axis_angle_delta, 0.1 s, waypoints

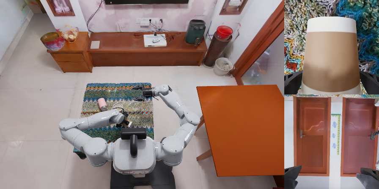R 482 34 294, 0 99 -12, -100 0 0, 77. L 336 118 65, 23 -12 -97, -81 53 -26, 68. Camera -163 -47 1362, 51 0 -86, -1 -100 -1

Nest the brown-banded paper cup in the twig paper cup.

right position: 0.0 0.0 0.0; rotation: 0.75 0.66 0.00 0.2; gripper: 7.9
left position: 1.3 0.3 7.5; rotation: 0.30 -0.87 -0.39 6.8; gripper: 6.6
